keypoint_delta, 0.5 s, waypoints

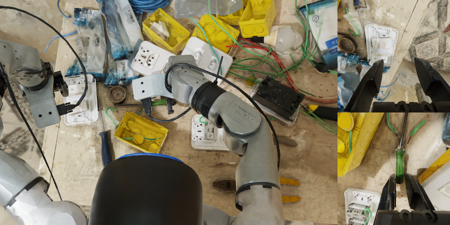R -1 859 298, -16 99 -3, -15 1 99, 14. L -255 790 282, 0 100 -1, -96 0 -28, 50. Camera 883, 0 95 30, 100 0 0

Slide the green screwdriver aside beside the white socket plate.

R532499500495499513498499487 L500500500505500501496500499
